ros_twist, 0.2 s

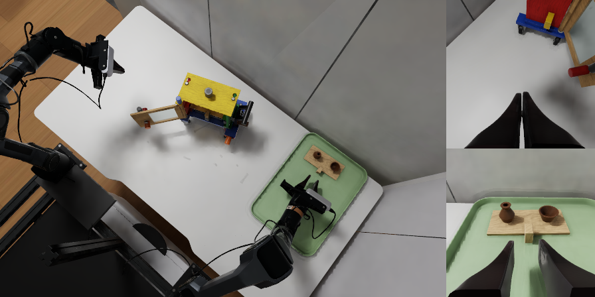R 500 -379 49, 93 7 -37, 8 -100 0, 27. L 353 305 220, 38 -43 -82, -75 -66 0, 3. Camera 204 -239 1191, 16 14 -98, 64 -77 0

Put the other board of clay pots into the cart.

right_twist: {linear: {x: 0.015, y: -0.008, z: -0.010}, angular: {x: 0.00, y: 0.00, z: 0.00}}
right_gripper: {position: 0.027}
left_twist: {linear: {x: 0.000, y: 0.000, z: 0.000}, angular: {x: 0.00, y: 0.00, z: 0.00}}
left_gripper: {position: 0.002}
